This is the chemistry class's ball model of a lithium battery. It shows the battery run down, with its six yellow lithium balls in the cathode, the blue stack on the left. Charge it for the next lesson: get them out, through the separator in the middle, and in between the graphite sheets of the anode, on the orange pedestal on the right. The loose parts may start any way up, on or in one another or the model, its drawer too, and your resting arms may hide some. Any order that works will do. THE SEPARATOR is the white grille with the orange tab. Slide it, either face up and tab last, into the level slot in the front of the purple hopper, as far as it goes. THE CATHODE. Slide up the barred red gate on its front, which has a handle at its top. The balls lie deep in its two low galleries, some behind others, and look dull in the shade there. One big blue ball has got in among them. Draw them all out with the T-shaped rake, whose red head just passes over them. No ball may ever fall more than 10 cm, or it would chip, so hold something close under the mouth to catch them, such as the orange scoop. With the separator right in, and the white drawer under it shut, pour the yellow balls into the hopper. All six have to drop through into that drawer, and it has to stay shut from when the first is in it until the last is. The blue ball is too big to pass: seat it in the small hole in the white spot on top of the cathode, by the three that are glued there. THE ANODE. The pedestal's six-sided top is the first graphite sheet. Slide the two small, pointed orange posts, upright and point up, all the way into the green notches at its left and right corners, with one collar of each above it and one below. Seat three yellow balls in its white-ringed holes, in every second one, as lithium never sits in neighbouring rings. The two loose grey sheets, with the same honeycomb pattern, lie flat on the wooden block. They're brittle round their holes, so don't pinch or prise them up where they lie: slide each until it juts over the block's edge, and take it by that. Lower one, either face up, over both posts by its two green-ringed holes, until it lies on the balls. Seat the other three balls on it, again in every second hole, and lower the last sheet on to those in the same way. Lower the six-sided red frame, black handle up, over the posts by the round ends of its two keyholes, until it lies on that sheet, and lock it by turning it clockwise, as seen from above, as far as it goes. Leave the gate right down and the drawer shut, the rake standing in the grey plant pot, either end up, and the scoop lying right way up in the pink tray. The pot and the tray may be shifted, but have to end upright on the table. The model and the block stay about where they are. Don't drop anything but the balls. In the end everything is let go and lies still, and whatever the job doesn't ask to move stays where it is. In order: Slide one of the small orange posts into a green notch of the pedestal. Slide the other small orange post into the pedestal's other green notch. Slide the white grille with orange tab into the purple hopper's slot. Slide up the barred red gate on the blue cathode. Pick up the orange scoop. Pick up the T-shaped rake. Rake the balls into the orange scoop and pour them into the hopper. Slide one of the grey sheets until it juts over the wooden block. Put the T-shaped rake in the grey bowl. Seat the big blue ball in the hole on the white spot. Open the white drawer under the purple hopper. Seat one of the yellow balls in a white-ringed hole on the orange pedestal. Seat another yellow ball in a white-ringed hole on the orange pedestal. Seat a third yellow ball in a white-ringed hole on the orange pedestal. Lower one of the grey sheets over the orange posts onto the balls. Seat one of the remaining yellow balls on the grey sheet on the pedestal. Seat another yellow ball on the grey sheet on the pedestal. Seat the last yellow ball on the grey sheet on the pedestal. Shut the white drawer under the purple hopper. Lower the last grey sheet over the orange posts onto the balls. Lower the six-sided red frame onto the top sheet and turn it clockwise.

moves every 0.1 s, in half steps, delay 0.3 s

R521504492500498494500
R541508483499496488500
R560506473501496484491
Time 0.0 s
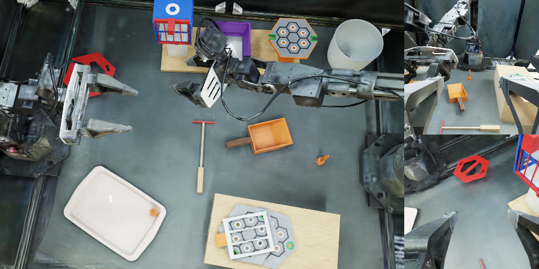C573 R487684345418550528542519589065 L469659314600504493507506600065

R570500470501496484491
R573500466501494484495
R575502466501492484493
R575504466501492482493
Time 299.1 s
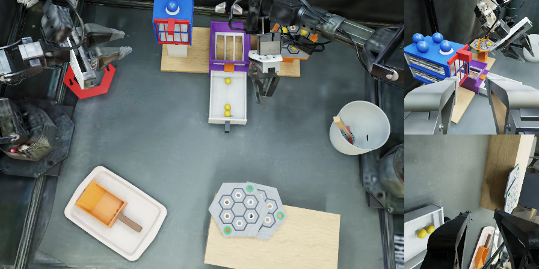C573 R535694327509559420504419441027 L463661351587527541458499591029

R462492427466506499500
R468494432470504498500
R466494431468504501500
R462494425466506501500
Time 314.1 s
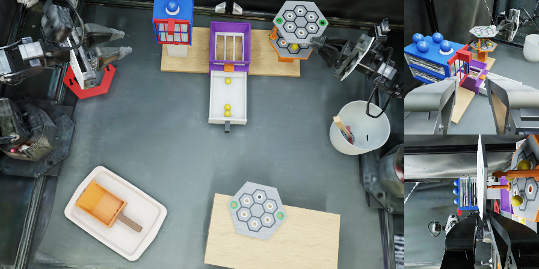C573 R565687370415499553500600501004 L463661351587527541458499591029

R500502500
R500504498
hold
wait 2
R498500498498498500497
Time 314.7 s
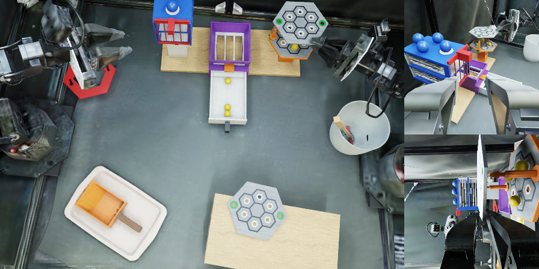C573 R565687370415500553501600500004 L463661351587527541458499591029

R498502496
hold
hold
hold
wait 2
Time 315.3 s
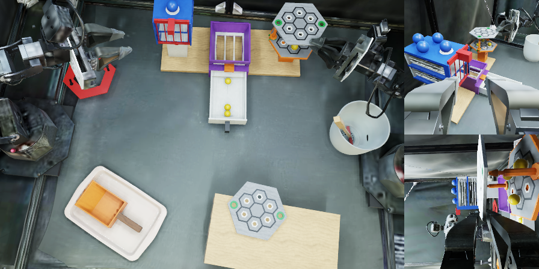C573 R565688369415501552501600500004 L463661351587527541458499591029

R498506500
R500512498
R500514500502500502497
R498518498
R500518500
R500516500
R498512498
R500508500
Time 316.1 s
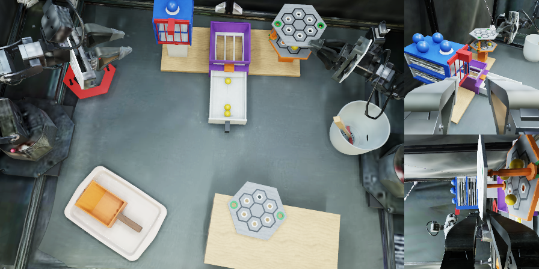C573 R564689369415500552500600500004 L463661351587527541458499591029

R500506498
R500504498
hold
hold
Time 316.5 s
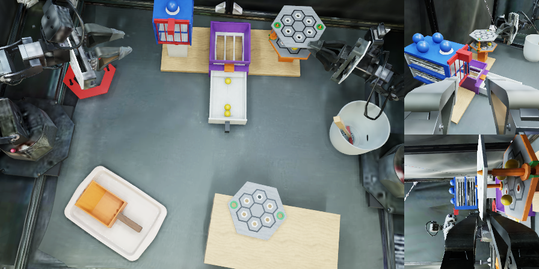C573 R564691369415499552500600500004 L463661351587527541458499591029

hold
R500504500
hold
hold
hold
